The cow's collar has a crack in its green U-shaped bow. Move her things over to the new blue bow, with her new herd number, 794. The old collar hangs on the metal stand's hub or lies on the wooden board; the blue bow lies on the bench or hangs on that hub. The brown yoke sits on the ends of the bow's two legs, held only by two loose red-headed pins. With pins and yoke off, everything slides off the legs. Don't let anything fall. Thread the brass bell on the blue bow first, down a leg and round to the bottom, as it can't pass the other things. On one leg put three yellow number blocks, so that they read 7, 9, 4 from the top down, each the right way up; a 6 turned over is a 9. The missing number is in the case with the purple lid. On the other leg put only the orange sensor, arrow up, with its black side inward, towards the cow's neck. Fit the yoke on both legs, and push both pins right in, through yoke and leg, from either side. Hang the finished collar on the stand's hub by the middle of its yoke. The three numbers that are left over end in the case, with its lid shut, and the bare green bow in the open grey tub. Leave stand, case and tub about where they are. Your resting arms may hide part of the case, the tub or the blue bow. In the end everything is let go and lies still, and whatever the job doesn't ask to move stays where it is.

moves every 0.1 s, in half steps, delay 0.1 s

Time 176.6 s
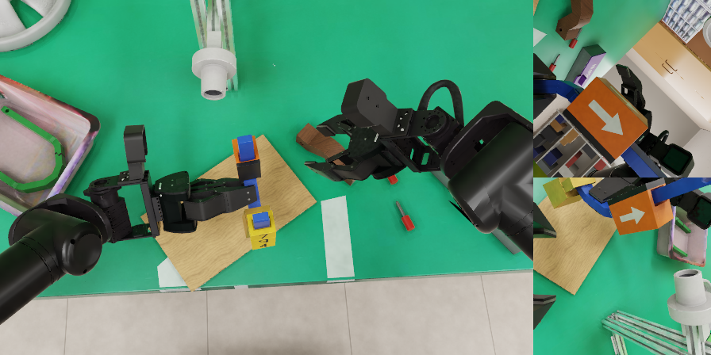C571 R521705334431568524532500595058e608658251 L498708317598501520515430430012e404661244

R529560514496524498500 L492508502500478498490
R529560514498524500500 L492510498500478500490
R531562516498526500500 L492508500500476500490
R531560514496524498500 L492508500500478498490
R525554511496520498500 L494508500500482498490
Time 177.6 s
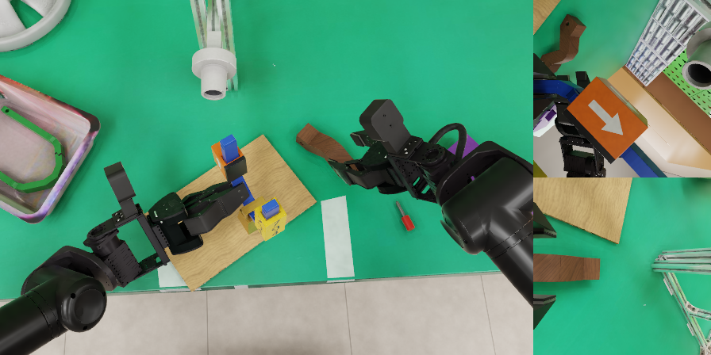C571 R535729342447571546565499576058e605669244 L493712320585501552538430440012e399666233

R502508500 L496504502500486500490
L492504506502478500490
L494506498500480500490
L496508498500480500490
L494506502502478498490e509526474
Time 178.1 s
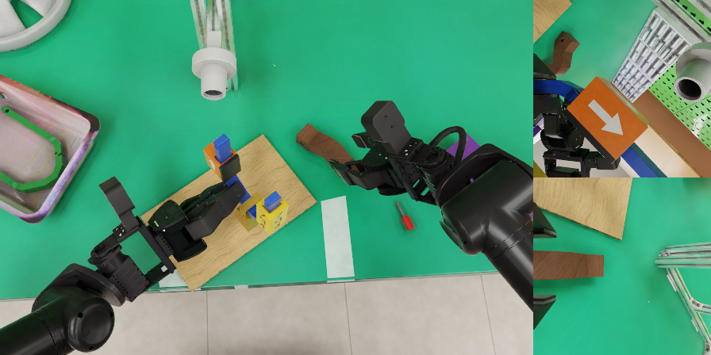C571 R536730342447571547566500575058e604669243 L491714321576502565547430447012e399668230

L496506500500480498490e511528475
L500504496500488498490
L504498496
L506496498
L504494500
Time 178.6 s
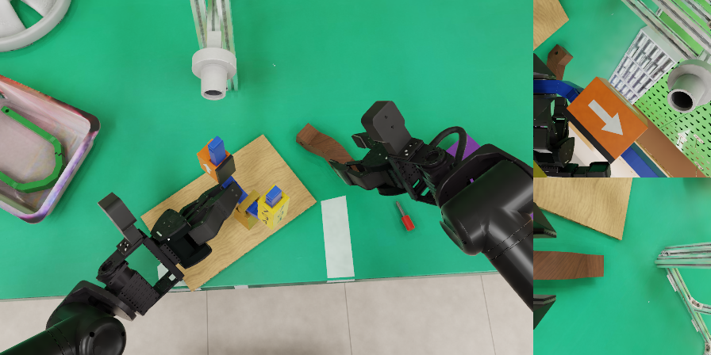C571 R536730342447571547566500575058e604669243 L490715322568502573553430452012e400672226

L502496500
L502496500
L502496498
L502498498
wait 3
R485522513
R470544526
